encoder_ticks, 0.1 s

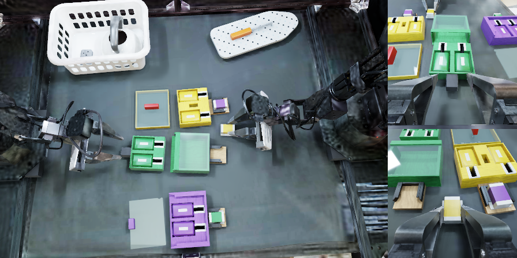R joints -1 8 70 6 -44 -1, 14 -127 28, 7 82 -57, 100 -9 -1, 23. L joints -9 -8 79 -4 -38 0, -36 175 59, -9 -83 -55, -100 9 3, 42. Camera -279 -7 831, 34 -2 -94, -6 -100 0
2040,2142,2839,2114,1547,2038,23,1950,1962,2944,1998,1613,2046,42

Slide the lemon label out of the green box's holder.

2040,2142,2839,2114,1548,2038,0,1929,2017,2953,1969,1562,2055,42
